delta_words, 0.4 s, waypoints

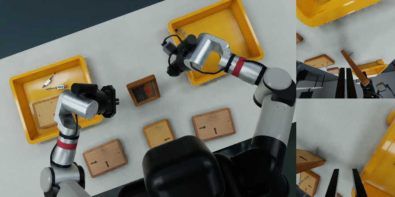R 106 1204 188, -26 96 -8, 72 26 64, 25. L -138 1154 43, 40 91 7, -3 -6 100, 0. Camera 1294, -1 100 5, 100 1 0

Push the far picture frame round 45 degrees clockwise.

R right 0 tipaway 0 open 1 L right 25 down 43 near 34 tipaway 19 cw 20 tipleft 25 close 1
